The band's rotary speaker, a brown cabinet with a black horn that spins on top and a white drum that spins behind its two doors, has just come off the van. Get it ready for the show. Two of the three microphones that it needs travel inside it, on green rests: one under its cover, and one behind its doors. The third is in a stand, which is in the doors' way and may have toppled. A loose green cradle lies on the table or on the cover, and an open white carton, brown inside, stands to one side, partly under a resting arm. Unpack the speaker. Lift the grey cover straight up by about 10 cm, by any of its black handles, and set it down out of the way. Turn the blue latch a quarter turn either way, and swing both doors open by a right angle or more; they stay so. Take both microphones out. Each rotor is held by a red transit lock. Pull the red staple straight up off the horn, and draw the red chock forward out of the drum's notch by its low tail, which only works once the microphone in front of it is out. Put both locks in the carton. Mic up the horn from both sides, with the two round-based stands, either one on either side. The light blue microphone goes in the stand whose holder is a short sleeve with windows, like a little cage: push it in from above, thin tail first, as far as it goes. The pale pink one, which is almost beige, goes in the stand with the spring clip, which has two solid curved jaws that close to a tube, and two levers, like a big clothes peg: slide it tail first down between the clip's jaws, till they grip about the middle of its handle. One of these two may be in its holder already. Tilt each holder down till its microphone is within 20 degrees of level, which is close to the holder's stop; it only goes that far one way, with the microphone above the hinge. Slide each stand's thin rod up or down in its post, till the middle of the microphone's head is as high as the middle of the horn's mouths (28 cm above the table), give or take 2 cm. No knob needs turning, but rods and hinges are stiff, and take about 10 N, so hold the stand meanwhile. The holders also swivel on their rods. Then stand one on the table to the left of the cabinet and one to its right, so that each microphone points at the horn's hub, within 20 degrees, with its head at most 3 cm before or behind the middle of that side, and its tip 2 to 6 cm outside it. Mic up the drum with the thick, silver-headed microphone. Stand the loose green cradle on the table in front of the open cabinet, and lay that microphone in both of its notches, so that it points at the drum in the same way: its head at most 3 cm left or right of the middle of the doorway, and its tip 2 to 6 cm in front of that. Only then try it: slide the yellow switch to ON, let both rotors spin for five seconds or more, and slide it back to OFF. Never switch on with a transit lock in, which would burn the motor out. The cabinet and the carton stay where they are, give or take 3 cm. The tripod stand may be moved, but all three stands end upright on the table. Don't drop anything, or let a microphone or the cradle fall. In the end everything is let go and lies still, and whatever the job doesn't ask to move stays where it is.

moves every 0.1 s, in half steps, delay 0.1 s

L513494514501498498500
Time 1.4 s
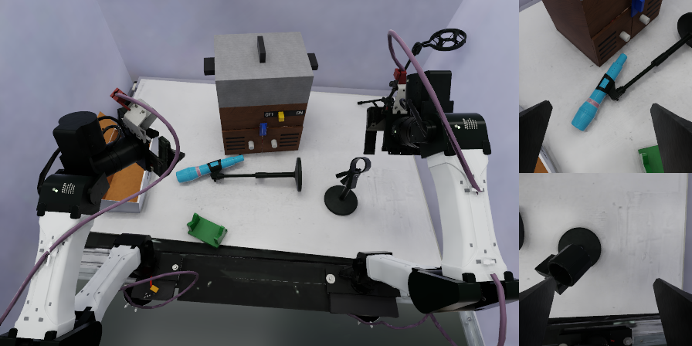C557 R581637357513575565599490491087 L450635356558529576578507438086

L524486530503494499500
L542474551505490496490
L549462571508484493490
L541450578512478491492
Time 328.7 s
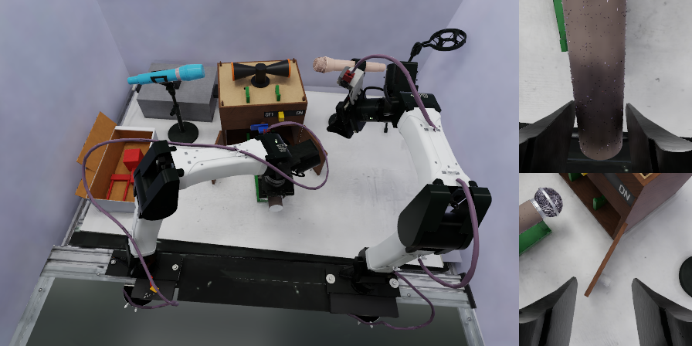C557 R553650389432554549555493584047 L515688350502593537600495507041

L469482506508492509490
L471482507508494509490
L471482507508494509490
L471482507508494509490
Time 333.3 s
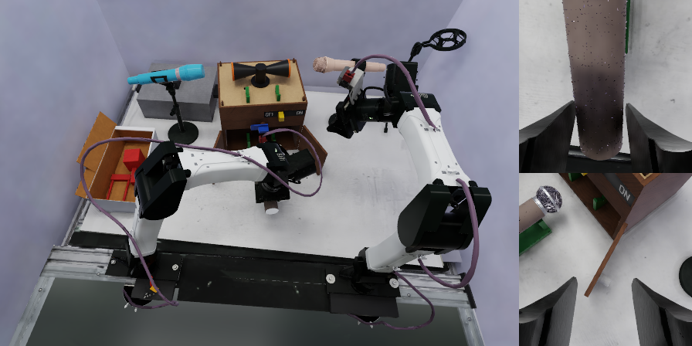C557 R553650389432554549555493584047 L512695351497592540599498511041

L495516497
L495516497
L495516497
L495514497
L497512496
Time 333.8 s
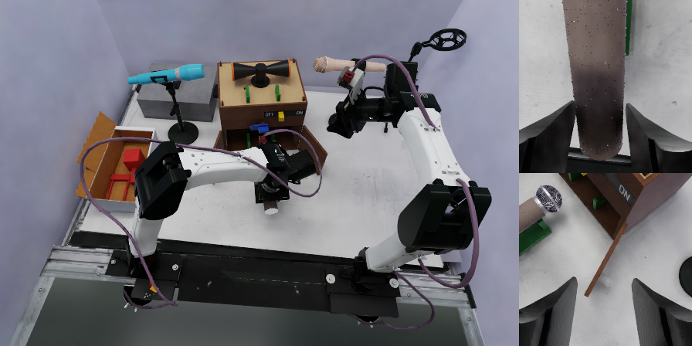C557 R553650389432554549555493584047 L512696351497591541599499511041

L496512495
L496510495
L496510495
L496510495
L496510495
L496510495
L496510495
L496510495
L496510495
L497510494
L497508494
L497506494
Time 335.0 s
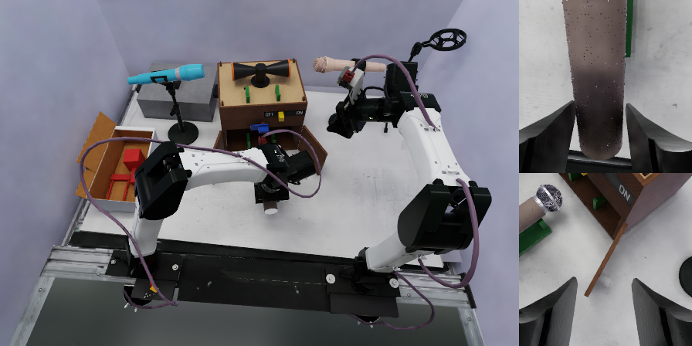C557 R553650389432554549555493584047 L512696351497591542599499511041

L497506494
L497506494
L498506495
L497506494
L498506495
L498506495
L497506494497502501514
L497506494
L498506495
L500500496497502501490
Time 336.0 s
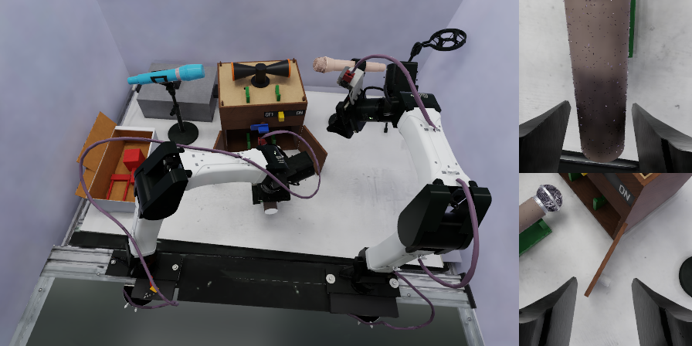C557 R553650389432554549555493584047 L511697351496591541599499511053

L505496496498502499488
L505496496498502499491
L503496495
L502498497
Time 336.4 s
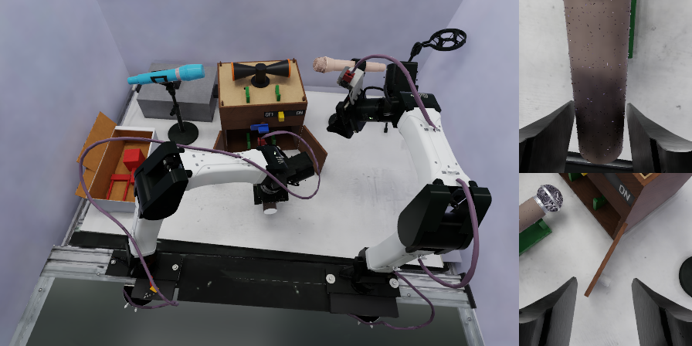C557 R553650389432554549555493584047 L511698351496591541599499511043

L502496497
L502496497497502501521
L502498497497502501521
L502496497497502501516
L503496495
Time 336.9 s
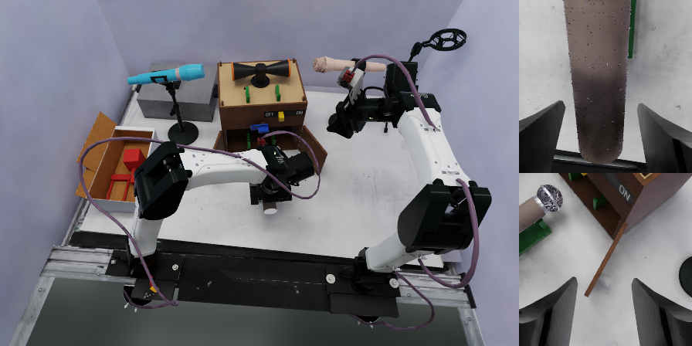C557 R553650389432554549555493584047 L511698351496591541599499511063

L503498495
L502496497
L502496497
L502496497
L503496495
L502476488
L504456477
L502430469
L500406463
L498412462
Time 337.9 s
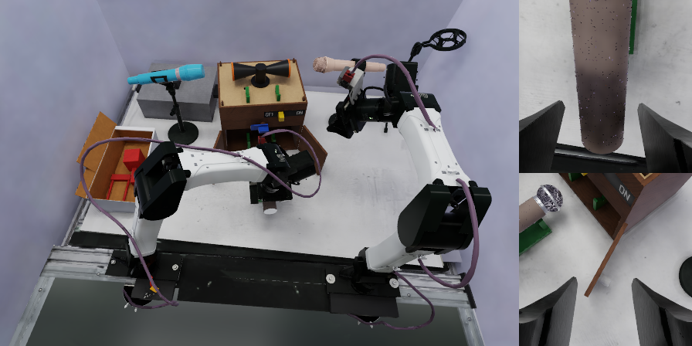C557 R553650389432554549555493584047 L511695351495591541599500511064

R490502501502506501500 L466420474
R478506502504514505500 L437432490
R471510502505520507500 L416442498
R470510499507530508500 L400456506
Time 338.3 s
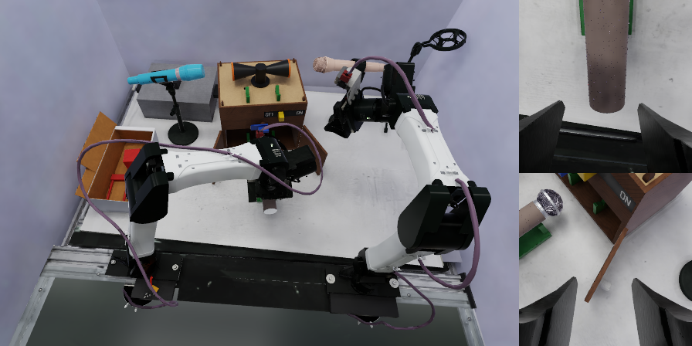C557 R551652389431553549555494583047 L508684347498591542599497511064

R474500509510536510500 L396470513500502504500
R474494513513540510500 L397480515499506506500
R486492517511536509500 L422486509498508503500
R486494520511538509500 L430484511499508502500
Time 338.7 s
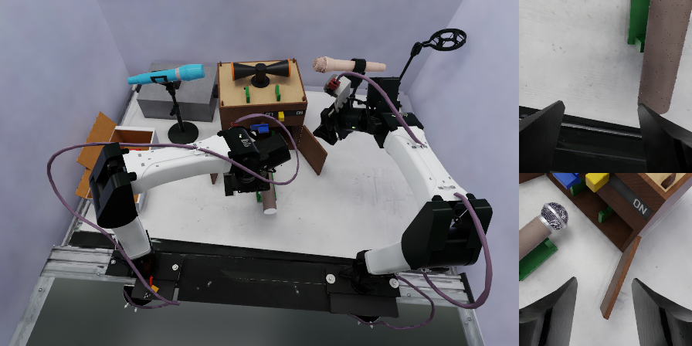C557 R544654387435550557563494577047 L492680349495591542599499514064

R488498521512540511500 L430484514498510499500
R481502517512542511500 L420486515498510499500
R487498515512538511500 L438486513498510499500
R489490519514540512500 L440484512499510497500
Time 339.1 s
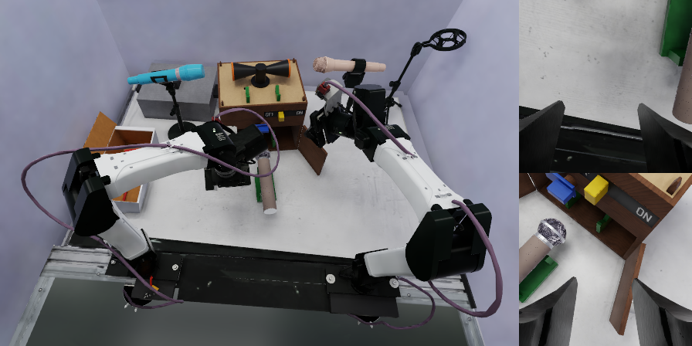C557 R540656388440547565571494570047 L481678352494590542599500514064

R490490522515542513500 L440486512497512496500
R486494520515544513500 L423490514497510498500
R491492516514538512500 L439488511497510498500
R494490519515542513500 L443486511499512497500
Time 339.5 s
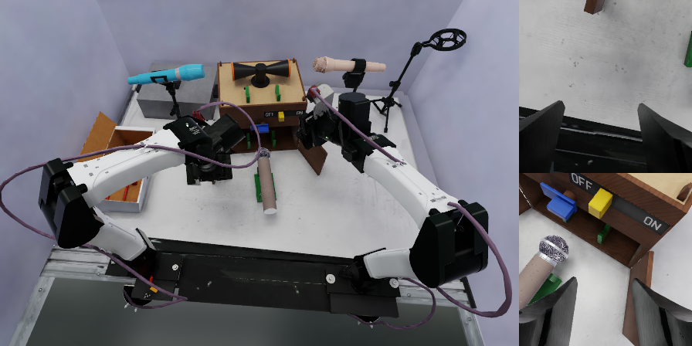C557 R533658388447542573579495560047 L468676355494590543599500515064

R495488520516546516500 L443490511497514498500
R490490517516546516500 L436492512497512498500
R496492516513540514500 L448490510497512498500
R498494520513544514500 L464492507499516497500
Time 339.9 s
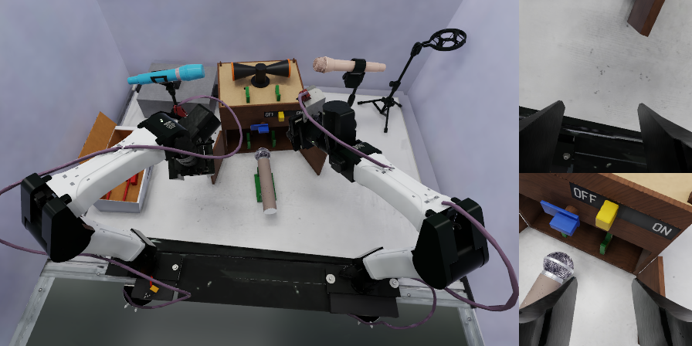C557 R528659389455537581586495550047 L456674358493590543599500515064

R499502522513544514500 L474494506497516496500
R494512519511544513500 L476498505497514496500
R497518517509540512500 L481496505497512496500
R506512517508538511500 L495496504500512496500
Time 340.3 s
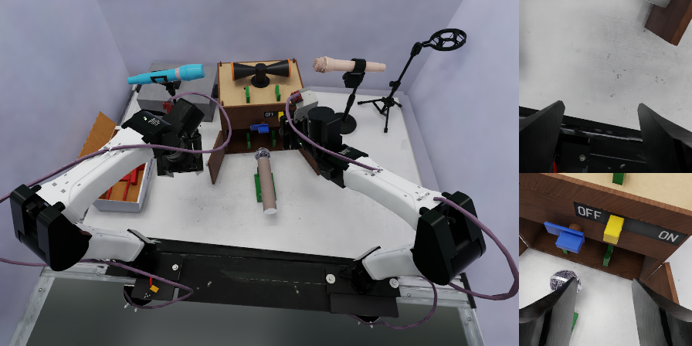C557 R524658390463532587591497540047 L450673359493590543599501513064

R511506518509536512500 L503498502500510496500
R510504515508534511500 L509500500500510496500
R507506513508532511500 L511500501498508495500
R506508510506530510500 L511500501498506495500
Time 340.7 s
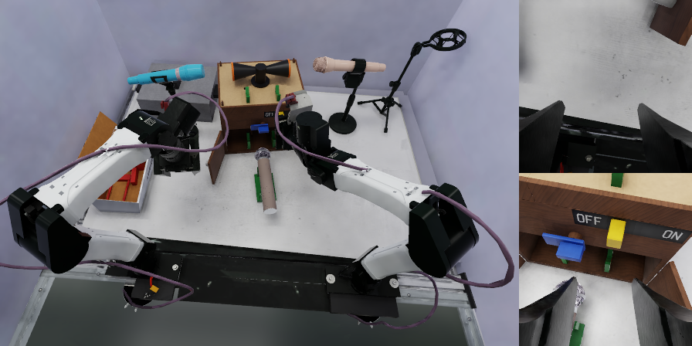C557 R521659391472528592596499529047 L448672359494590543599502511064

R510506510507528508500 L511498501499506493500
R515502511507524508500 L511498501501506494500
R519498511506520506500 L510498503501506494500
R520496509506516506500 L510498503500506496500
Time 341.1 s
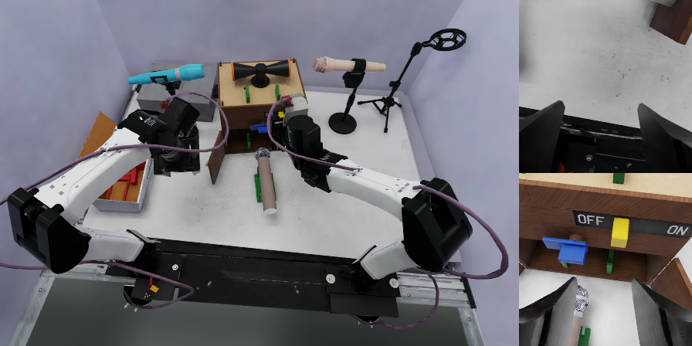C557 R519661391478526594597500523047 L449673359494590543599502510064

R519500506504514505500 L510498503500506496500
R518502505503514504500 L510498503500506496500
R518502505503512504500 L510498503500506496500
R518504505503512504500 L510498503500504496500
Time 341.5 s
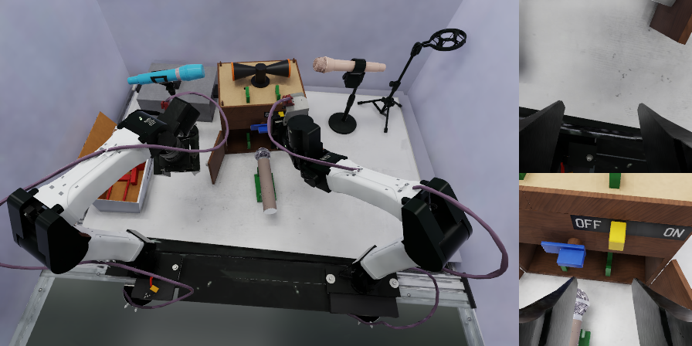C557 R520660392478525594598500522047 L449672359494590543599502510064

R516504504503512504500 L510498503501504494500
R516504504503512504500 L510498503
R516504504503512504500 L508498502
R516504504503512504500 L505500503
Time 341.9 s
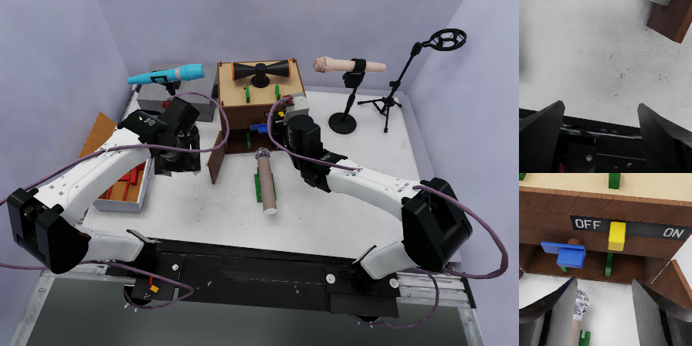C557 R520660392479525594598500522047 L449672359496590543600501509064

R516504504503512504500 L503500502
R514506503501510503500 L503500502
R511508501500508500500
R507508499
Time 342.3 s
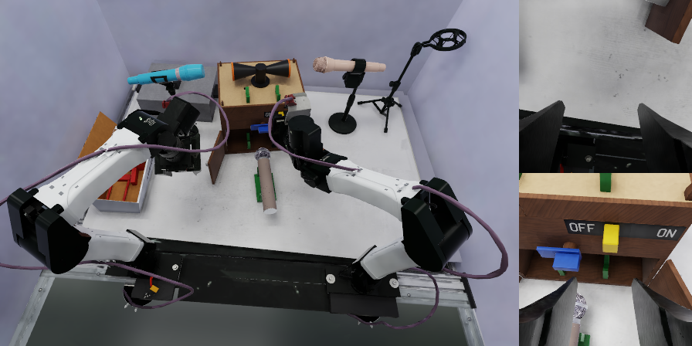C557 R521659392482524595598502518047 L449672359496590543600500509064

R504506500
R503508499
R501508498
R501508498
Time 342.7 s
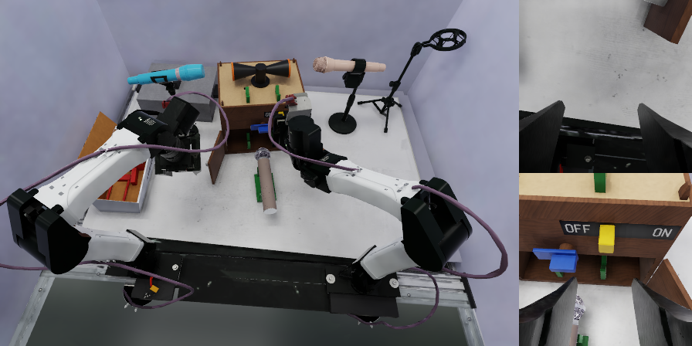C557 R522659393483523596599502517047 L450672359497590543600499508064

R501508498
R501508498
R501508498
R501508498
R501508498
R501506498
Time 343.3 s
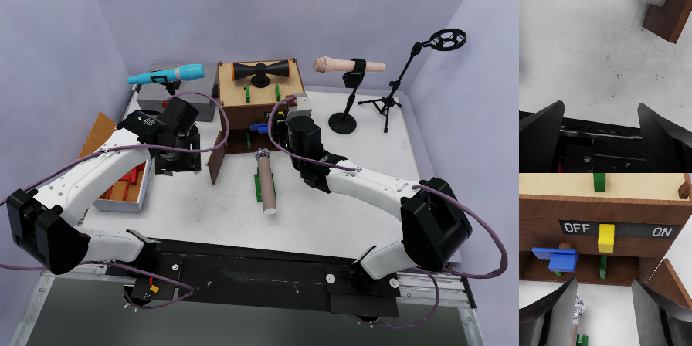C557 R522660393484523596599501517047 L450672359498590543600499508064

hold
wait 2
R497506517
R495510534498504499500
R494514552497506498500
